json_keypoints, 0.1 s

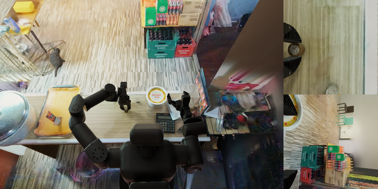R 474 -236 207, 95 13 -28, 13 -99 0, 105. L 442 145 43, 0 0 -100, 0 -100 0, 29. Camera -173 21 1274, 51 -1 -86, -4 -100 -2
{"right": {"points": [360.4, -250.8, 241.5, 466.3, -173.7, 207.4, 482.7, -297.8, 207.5]}, "left": {"points": [442.2, 144.6, 163.0, 442.1, 120.0, 43.1, 442.0, 169.1, 43.0]}}

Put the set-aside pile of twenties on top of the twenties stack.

{"left": {"points": [435.8, 144.9, 160.2, 435.8, 126.3, 40.2, 435.8, 163.7, 40.3]}}
